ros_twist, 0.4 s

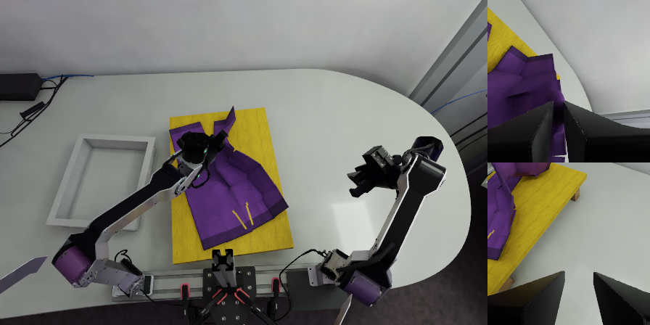R 235 -352 271, 49 31 -82, 55 -83 1, 31. L 373 14 254, 78 -41 -47, 18 -58 80, 11. Camera -100 -25 1004, 46 -3 -89, -5 -100 1

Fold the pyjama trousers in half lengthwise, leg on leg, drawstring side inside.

right_twist: {linear: {x: 0.000, y: 0.000, z: 0.000}, angular: {x: 0.00, y: 0.00, z: 0.00}}
right_gripper: {position: 0.031}
left_twist: {linear: {x: -0.028, y: 0.109, z: -0.015}, angular: {x: -0.07, y: -0.02, z: 0.02}}
left_gripper: {position: 0.000}
